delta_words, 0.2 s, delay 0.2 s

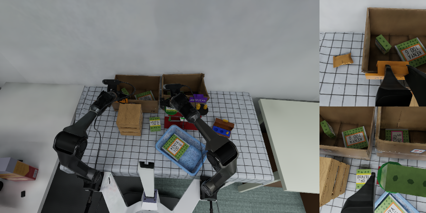R 83 776 527, -5 84 55, 100 0 9, 90. L -230 824 608, 2 75 66, 100 1 -3, 26. Camera 1026, 1 84 54, 100 -2 0

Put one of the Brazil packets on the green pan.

R tipaway 0 close 1 L right 1 down 31 away 2 tipaway 0 close 26
